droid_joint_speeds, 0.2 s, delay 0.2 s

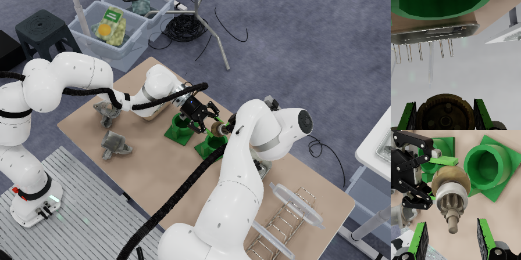R joints 23 6 -11 -104 44 114 -13, 584 -145 260, 2 65 -76, 17 -75 -63, 54. L joints 3 28 -32 -102 -74 134 -54, 597 -61 167, 3 -94 -34, 99 -1 11, 62. Camera -37 -475 1303, 42 35 -83, 64 -77 0

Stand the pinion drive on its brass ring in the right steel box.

[0.03, 0.08, 0.04, -0.01, 0.04, 0.11, -0.02, 0.45, 0.00, 0.00, 0.00, 0.00, 0.00, 0.00, 0.00, 0.76]
